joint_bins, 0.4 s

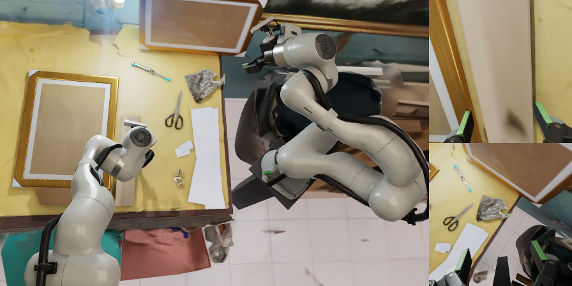R joints -2 -62 -9 -161 -4 126 -4, 347 -532 380, 46 0 -89, -1 -100 -1, 88. L joints -32 44 -22 -96 35 131 -27, 441 -29 22, 13 12 -98, -70 -69 -18, 87. Camera 140 137 1513, 7 -30 -95, -69 -70 17

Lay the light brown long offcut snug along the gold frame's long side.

128 128 128 128 128 128 128 255 132 127 129 126 129 131 132 254
